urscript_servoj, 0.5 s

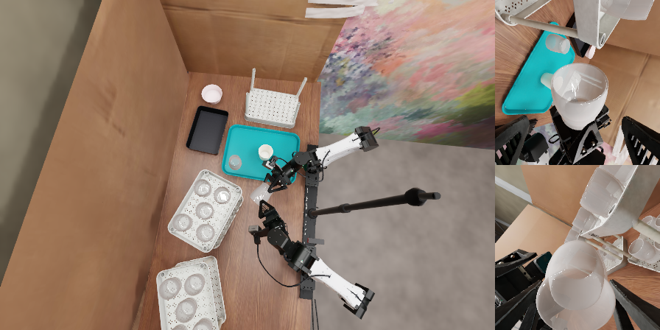R joints 25 43 16 30 -22 64, 250 -62 289, 67 73 8, 39 -27 -88, 60. L joints -30 61 61 -32 27 -87, 247 20 316, 42 -78 -47, 42 -30 86, 90. Camera 314 125 1310, 3 -27 -96, -99 -11 0
servoj([0.4373, 0.7543, 0.2878, 0.5180, -0.3860, 1.1214]) # right
rq_move(85) # right
servoj([-0.5217, 1.0630, 1.0613, -0.5588, 0.4767, -1.5144]) # left
rq_move(1) # left

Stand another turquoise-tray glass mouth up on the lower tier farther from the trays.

servoj([0.4373, 0.7543, 0.2878, 0.5183, -0.3860, 1.1197]) # right
rq_move(138) # right
servoj([-0.6272, 1.2221, 1.0376, -0.3575, 0.3990, -1.5733]) # left
